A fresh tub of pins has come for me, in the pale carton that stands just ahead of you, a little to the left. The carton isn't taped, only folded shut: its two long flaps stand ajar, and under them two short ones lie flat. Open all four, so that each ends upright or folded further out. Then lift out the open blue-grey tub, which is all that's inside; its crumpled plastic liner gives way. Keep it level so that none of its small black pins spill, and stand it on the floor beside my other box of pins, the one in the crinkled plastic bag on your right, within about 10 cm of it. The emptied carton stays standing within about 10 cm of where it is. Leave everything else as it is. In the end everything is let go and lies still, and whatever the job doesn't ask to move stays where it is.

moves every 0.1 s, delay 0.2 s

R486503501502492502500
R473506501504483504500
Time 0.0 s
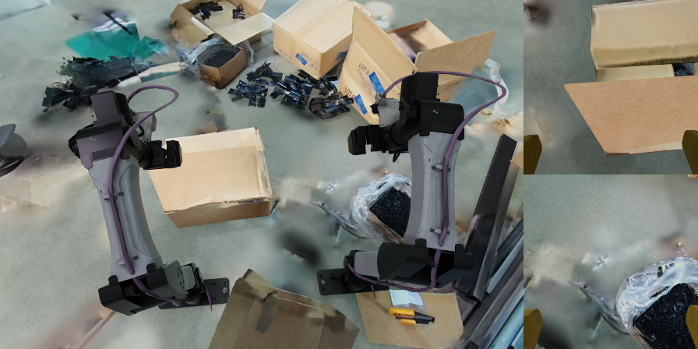C558 R571642359496587548600500509095 L433641350494587548599500513095

R453509502507471506500
R439507503511463509500
R430505504513457511500
R428504505514455512500
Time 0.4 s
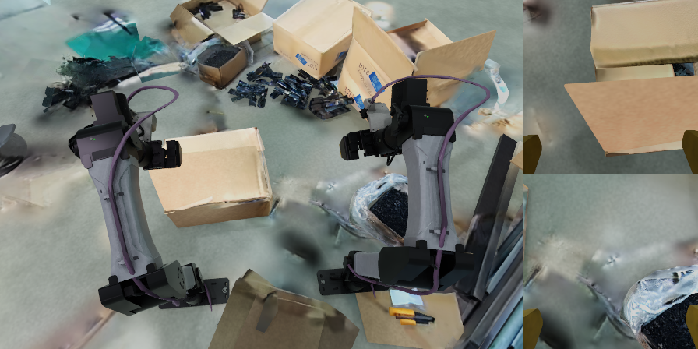C558 R563647358486587547597503524095 L433641350494587548599500513095

R427503506515454512500
R427503505515454513500
R427503505515454514500
R427505505514454514500
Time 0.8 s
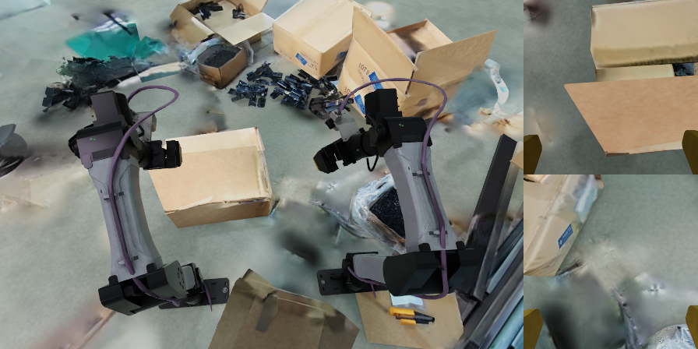C558 R543651358458580542578508563095 L433641350494587548599500513095

R427507504514454514500
R427506502514454514500
R435503500513458514500
R444501499512463513500
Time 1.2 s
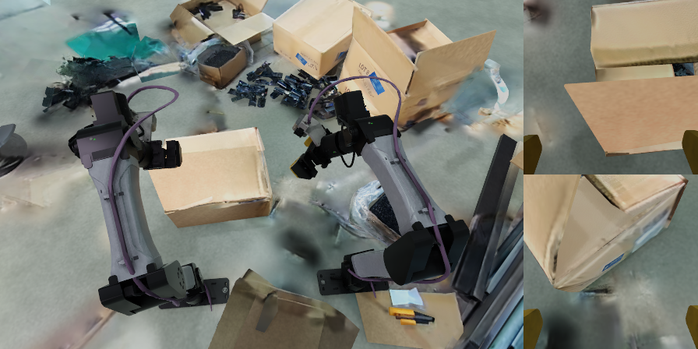C558 R522656360434571524542508590095 L433641350494587548599500513095

R464494499510475511500
R478486499508484509500
R489483498506491507500
R492485498504494506500
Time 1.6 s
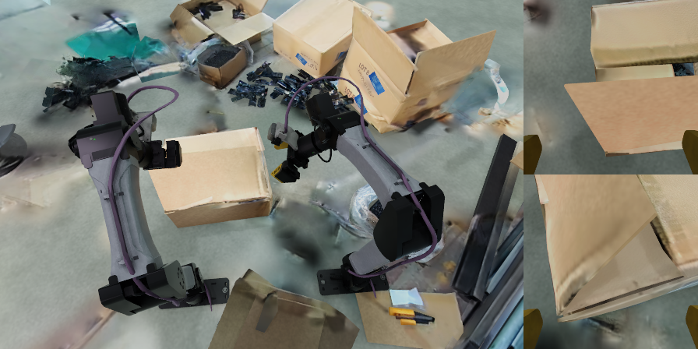C558 R508661360424565506511504599095 L433641350494587548599500513095

R493489497502496505500
R493491497501496505500
R494492498500497504500
R496493498500498503500
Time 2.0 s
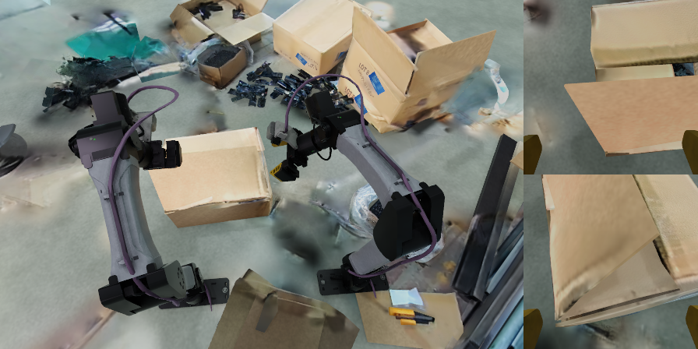C558 R507659360422562505507500600095 L433641350494587548599500513095

R498497499
hold
R500502499
R501502499
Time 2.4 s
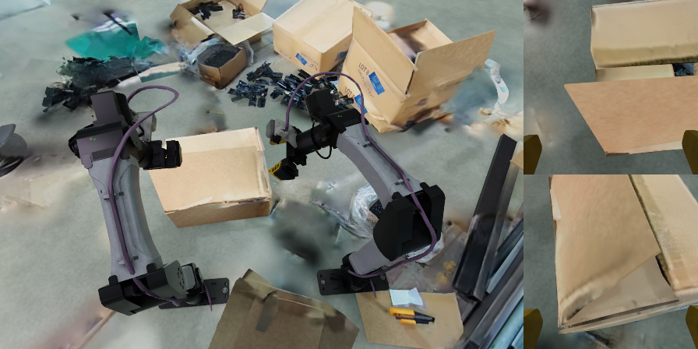C558 R505656360419559504504499600095 L433641350494587548599500513095

R501502500
R501502500
R501502500
hold
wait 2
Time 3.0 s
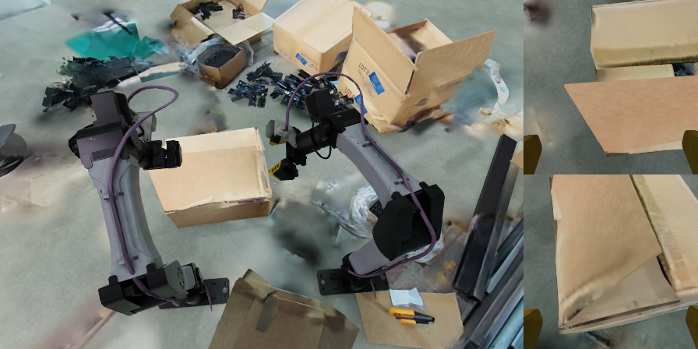C558 R505657360420559503504500600095 L433641350494587548599500513095

R489509498 L502498504501503504500
R478516496 L505496508502506508500
R466525495 L507495511502508512500
R463530497 L505493514503509514500
R464522499503504499500 L503492515504509515500
R465515499503506499500 L501491516505508515500
